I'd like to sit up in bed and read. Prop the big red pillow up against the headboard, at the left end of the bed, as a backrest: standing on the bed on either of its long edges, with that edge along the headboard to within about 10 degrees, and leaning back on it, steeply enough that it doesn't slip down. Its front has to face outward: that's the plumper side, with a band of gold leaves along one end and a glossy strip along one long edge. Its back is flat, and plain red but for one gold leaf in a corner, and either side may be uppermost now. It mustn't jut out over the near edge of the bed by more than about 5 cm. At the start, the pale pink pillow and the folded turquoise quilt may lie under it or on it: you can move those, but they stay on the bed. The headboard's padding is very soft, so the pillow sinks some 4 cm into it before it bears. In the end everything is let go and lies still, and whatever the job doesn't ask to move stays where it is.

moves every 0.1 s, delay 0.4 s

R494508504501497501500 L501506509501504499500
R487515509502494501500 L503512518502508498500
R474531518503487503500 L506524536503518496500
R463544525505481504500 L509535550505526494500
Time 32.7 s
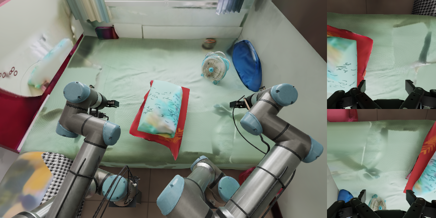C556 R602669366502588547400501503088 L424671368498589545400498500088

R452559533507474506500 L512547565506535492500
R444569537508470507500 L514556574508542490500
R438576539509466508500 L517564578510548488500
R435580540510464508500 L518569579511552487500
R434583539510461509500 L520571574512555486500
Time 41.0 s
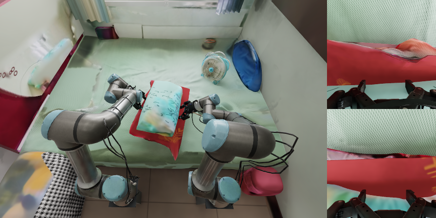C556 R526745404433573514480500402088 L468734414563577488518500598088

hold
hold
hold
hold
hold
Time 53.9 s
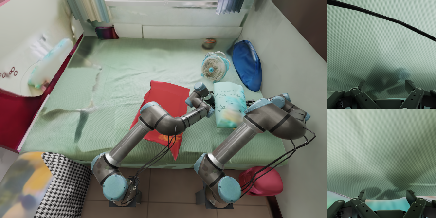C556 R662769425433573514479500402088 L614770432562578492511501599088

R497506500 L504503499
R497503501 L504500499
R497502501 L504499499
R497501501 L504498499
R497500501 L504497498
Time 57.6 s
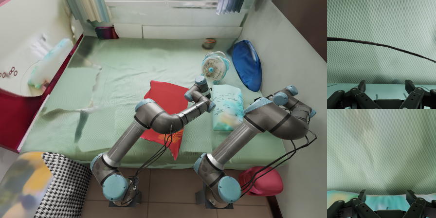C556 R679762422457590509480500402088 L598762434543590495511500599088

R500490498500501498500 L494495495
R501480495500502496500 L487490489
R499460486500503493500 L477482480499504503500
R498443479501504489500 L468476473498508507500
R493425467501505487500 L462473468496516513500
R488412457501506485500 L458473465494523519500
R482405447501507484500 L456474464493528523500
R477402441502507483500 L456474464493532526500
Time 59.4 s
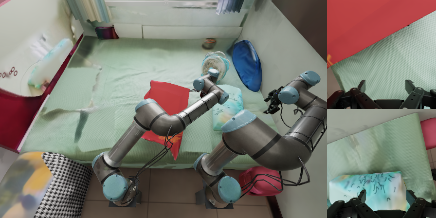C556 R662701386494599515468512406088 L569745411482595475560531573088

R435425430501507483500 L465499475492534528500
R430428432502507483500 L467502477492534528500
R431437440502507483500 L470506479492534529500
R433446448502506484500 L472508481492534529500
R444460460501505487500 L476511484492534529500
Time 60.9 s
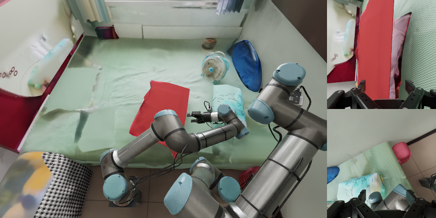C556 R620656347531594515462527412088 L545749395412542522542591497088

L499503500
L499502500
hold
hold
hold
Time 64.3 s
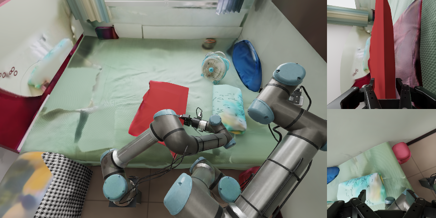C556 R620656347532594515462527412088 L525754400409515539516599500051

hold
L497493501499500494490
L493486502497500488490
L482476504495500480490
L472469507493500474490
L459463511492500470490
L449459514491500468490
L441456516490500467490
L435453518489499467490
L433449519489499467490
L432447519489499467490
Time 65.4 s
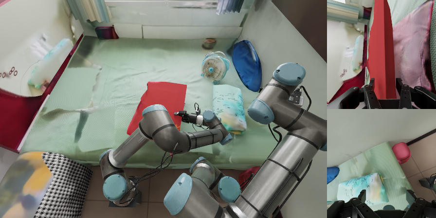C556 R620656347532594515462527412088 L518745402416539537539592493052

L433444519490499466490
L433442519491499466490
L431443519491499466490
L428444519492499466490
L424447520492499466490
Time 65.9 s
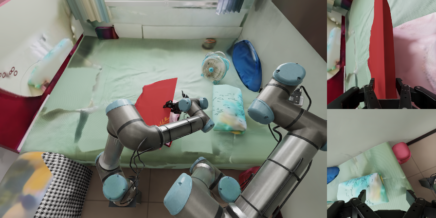C556 R620656347532594515462527412088 L499730408434569529568572483051

L421450520492499466490
L417455521493499466490
L414457522493499466490
L416462522494499468490
L419465522495499471490
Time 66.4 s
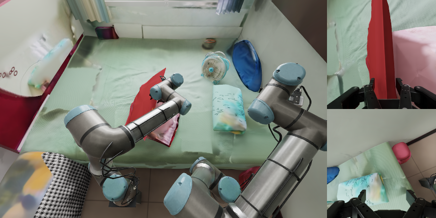C556 R620656347532594515462527412088 L478713414462590519588542478051

L433471519496499476490
L446477515497499481490
L464485510498499488490
L478491507499499493490
L488495504500500496490
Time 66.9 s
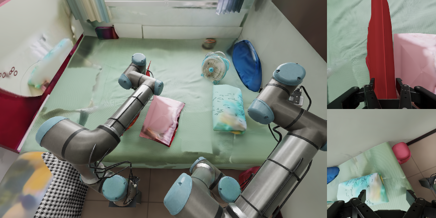C556 R620656347532594515462527412088 L454702420493599511597509477051

L494498503
L497499502
L498499502
L499499502
L500499502
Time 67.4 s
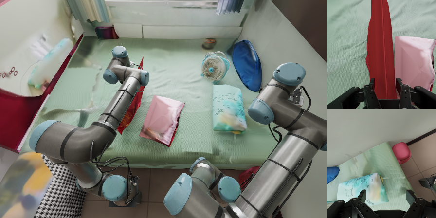C556 R620656347532594515462527412088 L445699423504600508597498478051

hold
hold
hold
hold
hold
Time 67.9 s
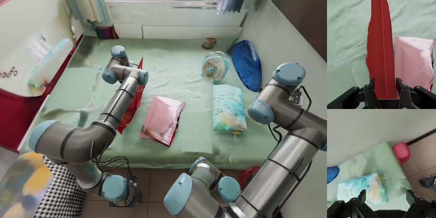C556 R620656347532594515462527412088 L445698423504600509597498478051

L495492499
L490484498
L470477496500500501490
L452472493
L428475491500499502490
L410480490499499503490
L397487490499498503490
L389492490499498503490
L386497491499497503490
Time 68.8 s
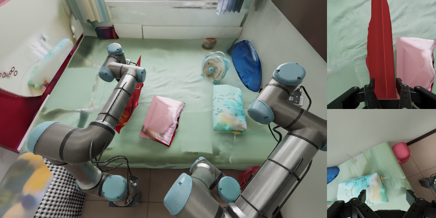C556 R620656347532594515462527412088 L437693423504600509597498478051

L384500491499496502490
L383501491499495502490
L383501491499494502490
L382501491499493502490
L382501491500493502490
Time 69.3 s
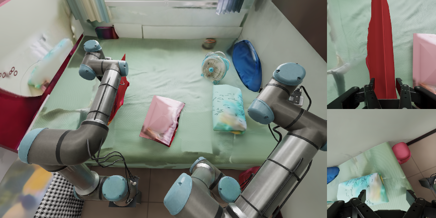C556 R620656347532594515462527412088 L406690421500600508598501480051

L382501491500493502490
L382501491500493501490
L383501490500493501490
L383502490500493501490
L383503490500494501490
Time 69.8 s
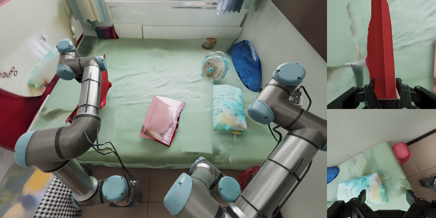C556 R620656347532594515462527412088 L371690420498600508599503487051

L383505490500494501490
L384507489500495501490
L385508488499496500490
L394508488
L403507488
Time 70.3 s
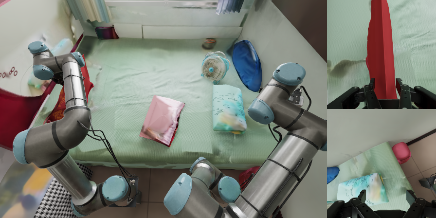C556 R620656347532594515462527412088 L335690419496600508600505494051

L424506489
L441504491
L462503493
L477502495
L488501497
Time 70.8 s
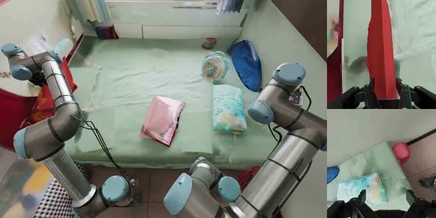C556 R620656347532594515462527412088 L303692417495600507600505497051

L494501498
L497501498
L499500499
hold
hold
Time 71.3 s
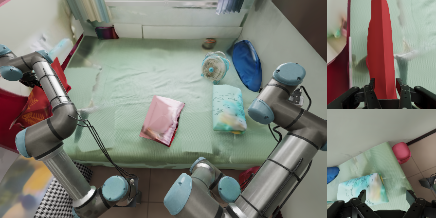C556 R620656347532594515462527412088 L294693416495600507600505497051

hold
hold
L502505502
L502509504
L503512506
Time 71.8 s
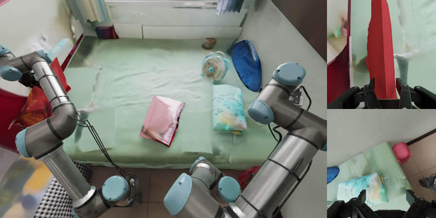C556 R620656347532594515462527412088 L293693415496600507600504497051

L503512507
L493507506503501502522
L483502504504502504522
L467498503507503507522
L453496501508503510522
L443497501510504512522
L437499500511504513507
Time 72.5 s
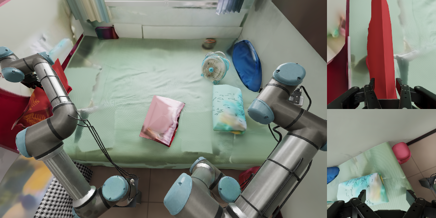C556 R620656347532594515462527412088 L293697417495600508600505497051

L434498499513503514500
L433497499513503515500
L436498498513502515500
L438498498513502515500
L445500497512501513500
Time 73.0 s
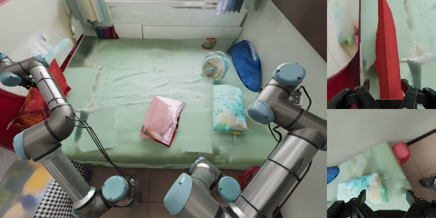C556 R620656347532594515462527412088 L278694418485597519598517494073

L450502497511501512500
L455504497510500511500
L458505497509500510500
L462506498508499509500
L466507498507499508500
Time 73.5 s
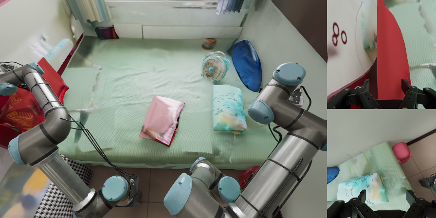C556 R620656347532594515462527412088 L260693418471590533595532496074

L475506498505499506500
L484506499503500504500
L491505499
L496505500
L498505500
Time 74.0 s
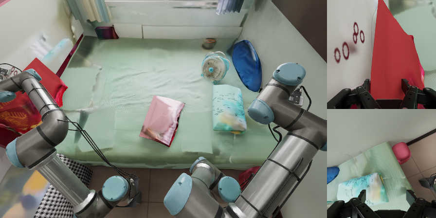C556 R620656347532594515462527412088 L248693418462583541591541500074

L499505500
L500504500
L500504500
L501504500
L501504500
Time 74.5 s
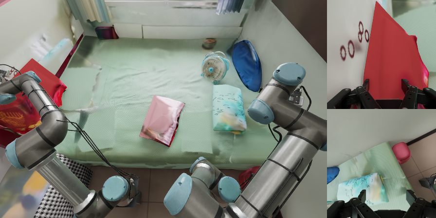C556 R620656347532594515462527412088 L246694418461582542590543500074

L501503500
L501503500
L501503500
L501503500
L501503500
L501503500
L501503500
L501503500
L501503500
L501496500
L501490500
L501483500
L501476500
L506471500501500501500
L512470500501500503500
L531472500501500507505
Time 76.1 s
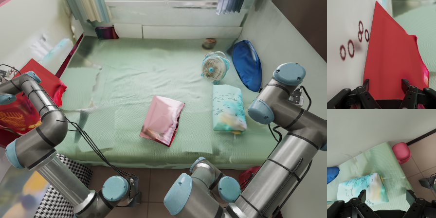C556 R620656347532594515462527412088 L246694418461582542590543500074

L548471500501500511505
L566472500501500514509
L580472499501499517509
L584473498501499518510
L585474498501499518508
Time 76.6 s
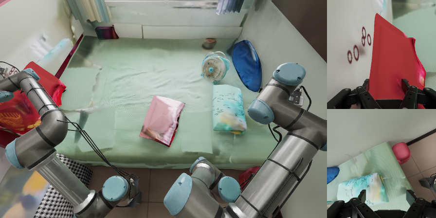C556 R620656347532594515462527412088 L250687418459581542589545500074

L572478497501500516507
L559482498500500513505
L539486498500500509500
L524490499500500506500
L513492499501500503500
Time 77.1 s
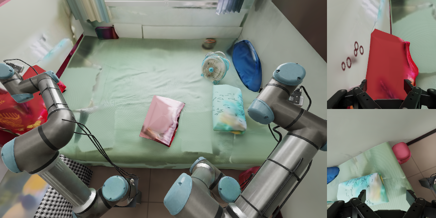C556 R620656347532594515462527412088 L273680417445572542580560500085

L507493500
L504494500
L502494500
L501495500
L501496500
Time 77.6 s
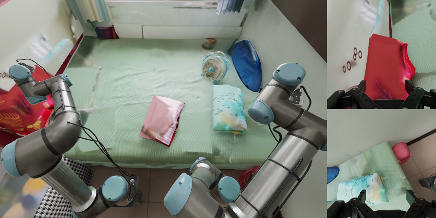C556 R620656347532594515462527412088 L282678417440568542575566500088

L500498500
hold
hold
hold
hold
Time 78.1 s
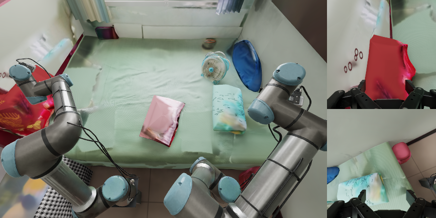C556 R620656347532594515462527412088 L283677417440568543575566501088

hold
hold
hold
hold
hold
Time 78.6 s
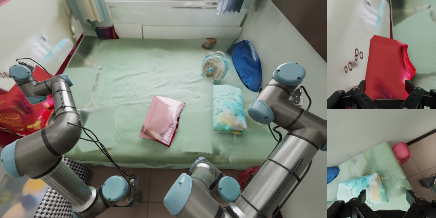C556 R620656347532594515462527412088 L283677417440568543575566501088

hold
hold
hold
hold
hold
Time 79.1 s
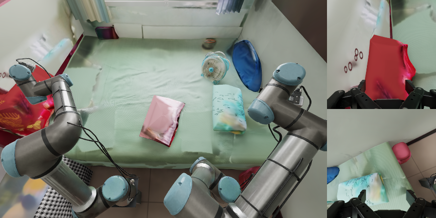C556 R620656347532594515462527412088 L283677417440568543575566501088

done
